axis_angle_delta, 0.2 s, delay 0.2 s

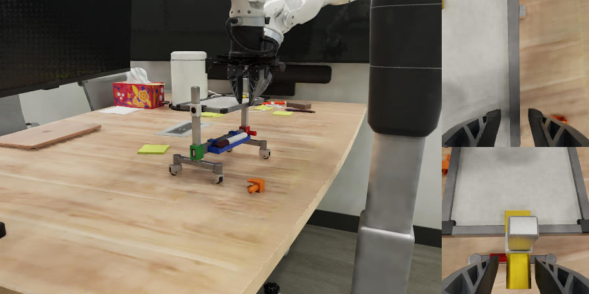R 347 -38 163, 12 53 -84, 99 -17 3, 29. L 310 107 174, 0 0 -100, -99 16 0, 23. Camera 28 880 294, 39 -88 -27, -91 -40 0

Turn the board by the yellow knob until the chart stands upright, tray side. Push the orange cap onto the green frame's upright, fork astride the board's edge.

right position: -0.2 -0.8 0.5; rotation: 1.00 -0.07 0.01 8.2
left position: -0.3 1.4 2.3; rotation: -0.97 0.23 -0.06 3.2; gripper: 2.3
